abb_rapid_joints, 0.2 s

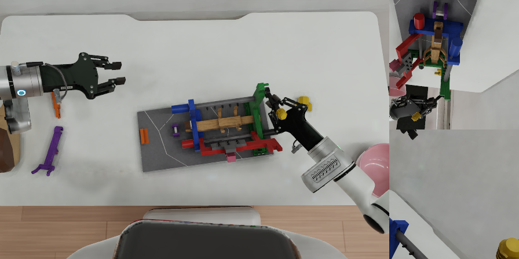R joints 4 86 -154 -65 39 -54 -24, 359 -176 179, 79 60 -14, 58 -64 50, 15. L joints -27 -67 120 60 32 69 -262, 388 169 298, 24 -87 -43, 96 28 -2, 28. Camera 145 3 861, 22 1 -98, -2 -100 -2
T_ROB_R: MoveAbsJ [4.1,85.8,-153.9,-64.9,38.6,-53.6,-24.2], vmax, fine, tool0;
T_ROB_R: g_MoveTo 14.9;
T_ROB_L: MoveAbsJ [-27.3,-67.4,120.3,60.0,31.9,68.6,-262.1], vmax, fine, tool0;
T_ROB_L: g_MoveTo 27.9;

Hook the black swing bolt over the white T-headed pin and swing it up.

T_ROB_R: MoveAbsJ [3.7,86.4,-153.6,-66.0,38.8,-52.6,-25.4], vmax, fine, tool0;
T_ROB_R: g_MoveTo 10.2;
T_ROB_L: g_MoveTo 26.8;
